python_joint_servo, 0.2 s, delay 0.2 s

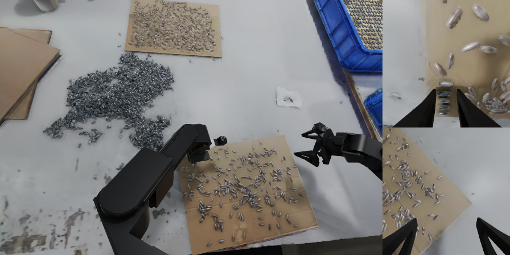R joints -42 47 54 -88 -58 23 49, 483 -194 113, 36 50 -79, 82 -57 1, 80. L joints 66 -28 -92 61 59 -40 -63, 492 178 23, -2 0 -100, -98 -18 2, 28. Camera 259 284 820, 39 -12 -91, -8 -99 10
right.servo_j([-0.741, 0.816, 0.937, -1.539, -1.013, 0.397, 0.853])
right.gripper.move(0.080)
left.servo_j([1.148, -0.486, -1.607, 1.069, 1.033, -0.701, -1.092])
left.gripper.move(0.028)

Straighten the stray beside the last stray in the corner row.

left.servo_j([1.204, -0.532, -1.594, 1.155, 1.105, -0.688, -1.166])
left.gripper.move(0.085)
